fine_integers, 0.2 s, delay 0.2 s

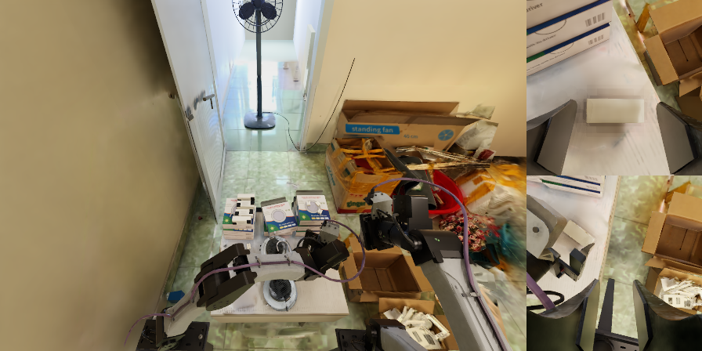R 248 -288 229, 61 16 -77, 25 -97 -1, 34. L 281 -188 60, 74 -36 -57, -40 -91 6, 86. Camera -77 23 837, 69 3 -72, 4 -100 0
24826,-28817,22873,-28530,-3621,-10170,3444,28082,-18820,5986,25387,-4936,13096,8551

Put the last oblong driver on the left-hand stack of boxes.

25038,-28807,22979,-28498,-3646,-10271,3430,28529,-19548,6186,25214,-4787,13546,8610
